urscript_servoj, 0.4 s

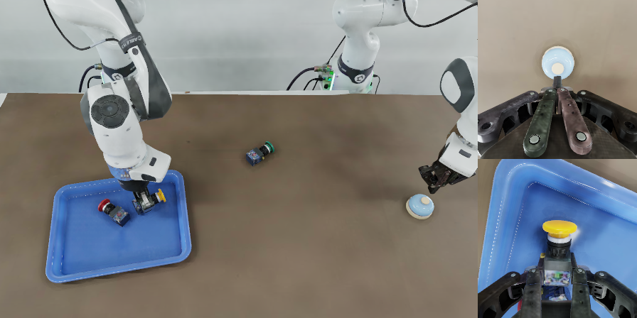R joints -2 16 18 -119 -8 136 -99, 562 -247 26, 0 -2 -100, 86 51 -1, 33. L joints 4 6 -3 -120 0 127 2, 559 471 93, -1 -1 -100, 6 -100 1, 0. Camera 1040 -18 874, -59 1 -81, 1 100 1
servoj([-0.0398, 0.2769, 0.3058, -2.0846, -0.1425, 2.3667, -1.7236]) # right
rq_move(160) # right
servoj([0.0754, 0.1021, -0.0513, -2.0961, -0.0013, 2.2116, 0.0362]) # left
rq_move(254) # left

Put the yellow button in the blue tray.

servoj([-0.0556, 0.2826, 0.3124, -2.0911, -0.1203, 2.3792, -1.7656]) # right
rq_move(238) # right
